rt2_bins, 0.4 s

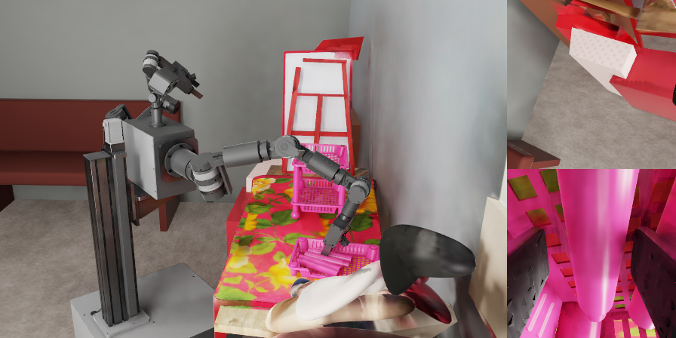R 402 -633 36, -17 33 -93, -88 -47 -1, 41. L 484 407 438, 78 3 -63, -30 -86 -42, 86. Base. Head -47 33. Camera -756 -1815 947, 54 77 -34, 82 -58 0

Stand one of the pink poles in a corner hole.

0 128 127 126 128 128 128 152 128 128 128 128 128 128 0 128 128 128 128 128
